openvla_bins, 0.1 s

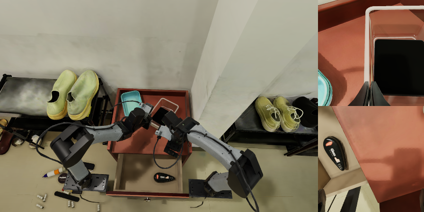R 70 192 890, -15 47 87, 40 -77 49, 97. L -54 50 1002, 45 -29 84, 85 44 -30, 4. Camera 1345, 2 -50 -86

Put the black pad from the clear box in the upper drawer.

133 110 133 127 131 137 254 128 128 128 127 129 128 0
